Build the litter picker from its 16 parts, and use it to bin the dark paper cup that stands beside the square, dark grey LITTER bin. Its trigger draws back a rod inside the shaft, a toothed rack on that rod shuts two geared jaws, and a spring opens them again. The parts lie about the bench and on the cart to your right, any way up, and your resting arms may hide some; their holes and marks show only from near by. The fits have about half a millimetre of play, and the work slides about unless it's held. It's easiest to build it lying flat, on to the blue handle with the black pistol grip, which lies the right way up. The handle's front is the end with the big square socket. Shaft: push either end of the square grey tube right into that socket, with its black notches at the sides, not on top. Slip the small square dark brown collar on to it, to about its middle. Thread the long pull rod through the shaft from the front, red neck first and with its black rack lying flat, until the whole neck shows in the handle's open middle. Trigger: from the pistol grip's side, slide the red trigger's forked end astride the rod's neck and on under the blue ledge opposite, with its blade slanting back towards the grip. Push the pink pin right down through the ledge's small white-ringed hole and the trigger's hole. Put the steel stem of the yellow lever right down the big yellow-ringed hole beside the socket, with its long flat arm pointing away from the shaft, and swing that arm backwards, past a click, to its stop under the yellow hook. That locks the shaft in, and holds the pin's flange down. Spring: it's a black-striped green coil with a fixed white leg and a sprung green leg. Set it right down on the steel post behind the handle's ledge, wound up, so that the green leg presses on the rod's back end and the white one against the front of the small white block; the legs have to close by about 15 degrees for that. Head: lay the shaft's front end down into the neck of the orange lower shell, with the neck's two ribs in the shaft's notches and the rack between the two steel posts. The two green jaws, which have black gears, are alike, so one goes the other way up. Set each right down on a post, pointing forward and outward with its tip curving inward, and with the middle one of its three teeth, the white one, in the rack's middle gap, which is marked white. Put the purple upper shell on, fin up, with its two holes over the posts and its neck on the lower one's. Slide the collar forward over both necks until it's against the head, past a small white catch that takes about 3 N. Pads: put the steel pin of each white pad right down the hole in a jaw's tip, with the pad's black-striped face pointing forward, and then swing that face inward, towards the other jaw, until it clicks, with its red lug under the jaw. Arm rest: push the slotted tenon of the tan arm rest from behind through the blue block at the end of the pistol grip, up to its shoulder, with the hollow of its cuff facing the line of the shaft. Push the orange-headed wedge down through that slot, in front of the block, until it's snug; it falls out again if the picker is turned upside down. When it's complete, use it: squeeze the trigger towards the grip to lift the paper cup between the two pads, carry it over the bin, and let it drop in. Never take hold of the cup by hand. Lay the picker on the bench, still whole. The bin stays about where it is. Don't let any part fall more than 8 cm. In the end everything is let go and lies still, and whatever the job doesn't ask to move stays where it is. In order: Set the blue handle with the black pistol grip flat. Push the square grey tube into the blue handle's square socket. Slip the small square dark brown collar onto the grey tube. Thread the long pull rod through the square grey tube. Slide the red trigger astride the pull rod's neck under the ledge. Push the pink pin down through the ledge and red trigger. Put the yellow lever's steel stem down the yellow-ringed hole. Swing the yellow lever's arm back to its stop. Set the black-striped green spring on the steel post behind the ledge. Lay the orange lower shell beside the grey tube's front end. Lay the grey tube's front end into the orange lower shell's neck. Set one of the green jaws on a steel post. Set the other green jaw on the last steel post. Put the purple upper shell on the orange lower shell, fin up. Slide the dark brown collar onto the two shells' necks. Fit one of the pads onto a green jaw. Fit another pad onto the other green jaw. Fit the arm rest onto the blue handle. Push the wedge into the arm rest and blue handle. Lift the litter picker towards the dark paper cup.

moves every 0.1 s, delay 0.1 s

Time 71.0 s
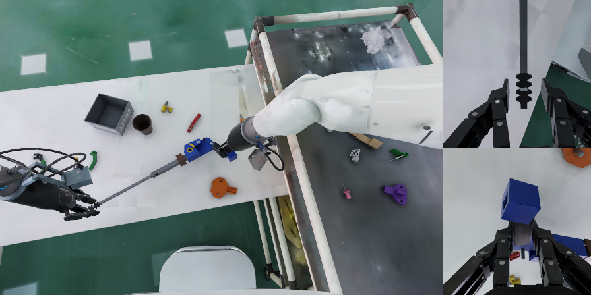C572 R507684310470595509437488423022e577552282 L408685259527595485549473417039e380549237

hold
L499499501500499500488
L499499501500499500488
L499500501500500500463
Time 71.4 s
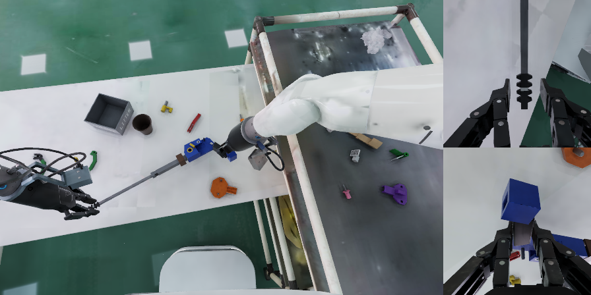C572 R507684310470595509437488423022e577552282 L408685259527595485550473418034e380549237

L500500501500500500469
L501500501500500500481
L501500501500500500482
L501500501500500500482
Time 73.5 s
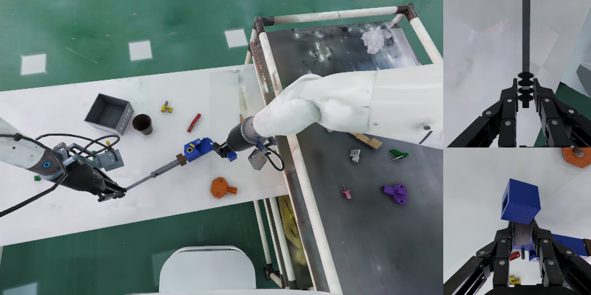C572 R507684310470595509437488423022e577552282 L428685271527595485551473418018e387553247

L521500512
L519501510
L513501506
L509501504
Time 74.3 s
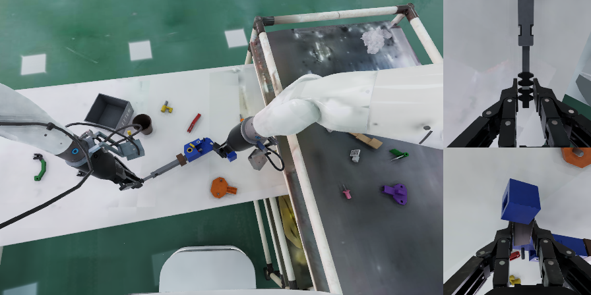C572 R507684310470595509437488423022e577552282 L440685279528595485550473418018e393556255

L505500502
L504500502
L504501502
L502501501
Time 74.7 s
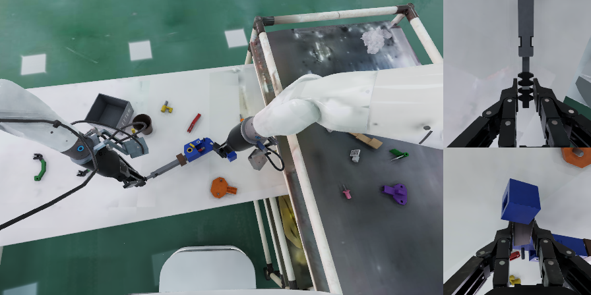C572 R507684310470595509437488423022e577552282 L443685280527595485550473418018e394556256

hold
L498501498
L498501498
L499501498
L499501498
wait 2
L501499500500500500514
L502498501500500500512
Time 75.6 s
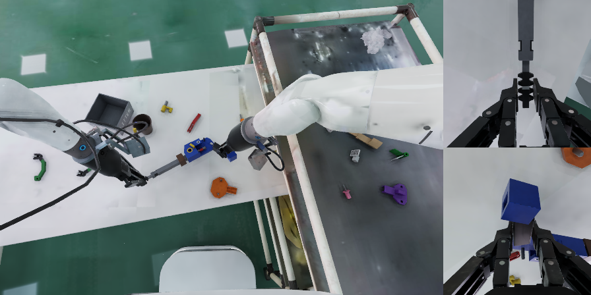C572 R507684310470595509437488423022e577552282 L443685280527595485550473418019e395556257

L502498502500500500510
L502498503
L501499502
hold
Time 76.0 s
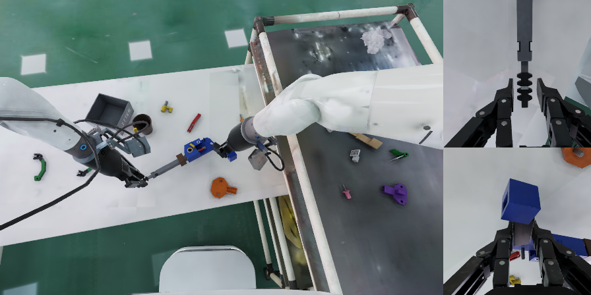C572 R507684310470595509437488423022e577552282 L444685280527595485550473418029e395556257

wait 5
L500496501
L499492501
R498500500501500501490 L494484503
R496501500 L489478505501501500500
R483504495503496502490 L478476510503503502500
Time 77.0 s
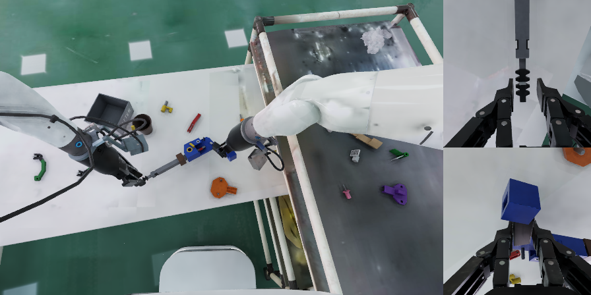C572 R507684310470595510437488423022e577553282 L442681281527595485550473418029e394554257

R470507491506494503490 L469477512504504504500
R450509485508490506490 L461482515505505506500
R440512481510487507490e485539482 L457487515505506506500
R438514480510488507490e482545476 L467492510503504505500
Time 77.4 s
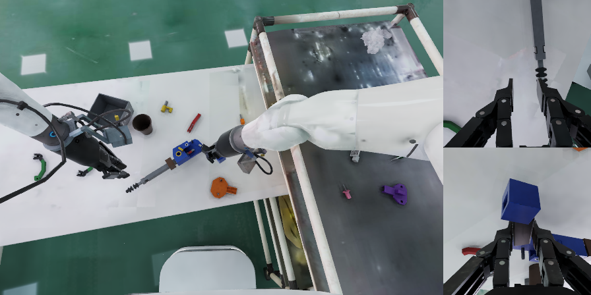C572 R494687308464592517445493417022e574559279 L430672286521597489545481413029e389547256

R440518478509489506490 L476495506502502503500
R457517482506492504490 L490498503
R467511486504494504490 L494499501
R483505493502497503490
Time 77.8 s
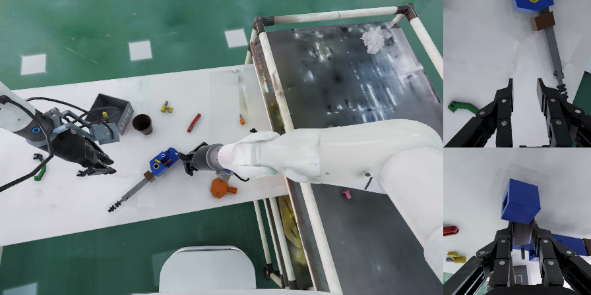C572 R475693302455587521457500410022e567572272 L422671289517598491543484411029e387545255

R493502496
R497499499
R498499500
R498499500
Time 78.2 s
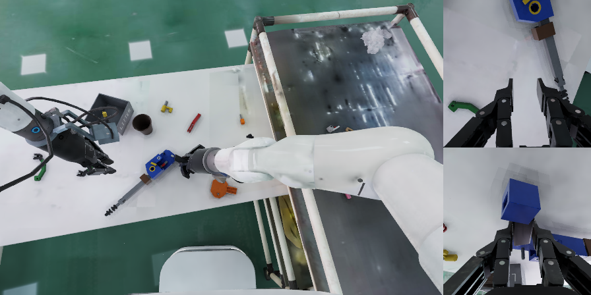C572 R473694301453586522458500409022e566574270 L422671289517598491543484411029e387545255

R498499500
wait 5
R500502500
R500505500
R500507499
R500508498
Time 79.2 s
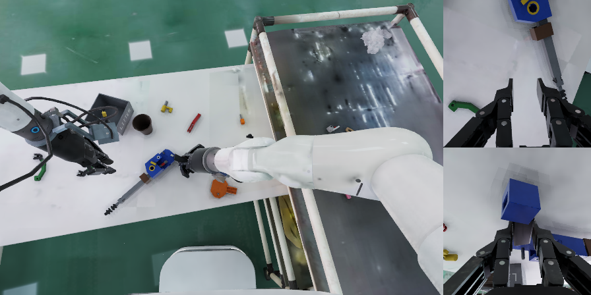C572 R472694302453585522458500409022e566575270 L422670289517598491543484411029e387545255

R500509497
R500506497e499507494
R500505497e499507493
R501507498
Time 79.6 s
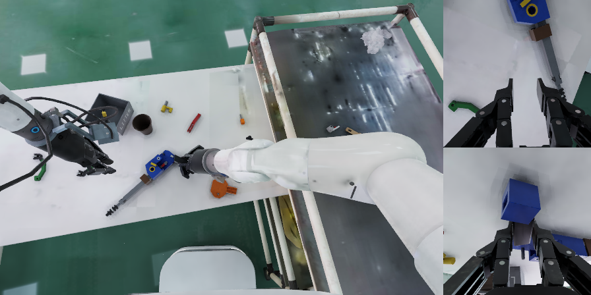C572 R472697301453585522459501409022e565576268 L422670289517598491543484411029e387545255

R503506498
R499502498
R499500498
hold
